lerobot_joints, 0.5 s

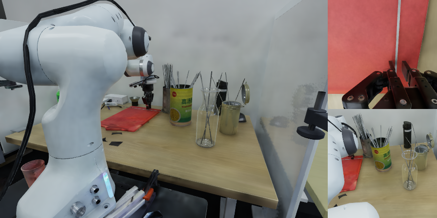R joints 21 67 0 -53 -1 120 104, 735 270 36, 0 0 -100, 100 10 -1, 20. Camera -218 -335 386, 85 43 -31, 45 -89 0
{"j1.pos": 20.5, "j2.pos": 67.1, "j3.pos": -0.1, "j4.pos": -53.0, "j5.pos": -1.2, "j6.pos": 120.0, "j7.pos": 104.0, "grip.pos": 23}

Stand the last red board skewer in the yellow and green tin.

{"j1.pos": 20.7, "j2.pos": 68.7, "j3.pos": -0.4, "j4.pos": -51.8, "j5.pos": -1.1, "j6.pos": 120.4, "j7.pos": 104.1, "grip.pos": 22}
